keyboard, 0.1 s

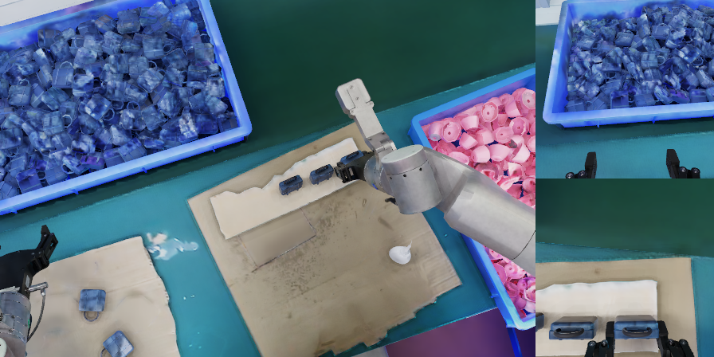R 153 1049 327, -17 90 39, 91 -1 41, 40. L -377 939 166, -21 62 75, 96 -1 27, 70. Camera 1098, 0 96 27, 100 0 0

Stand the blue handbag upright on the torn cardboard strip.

R> f2 x7
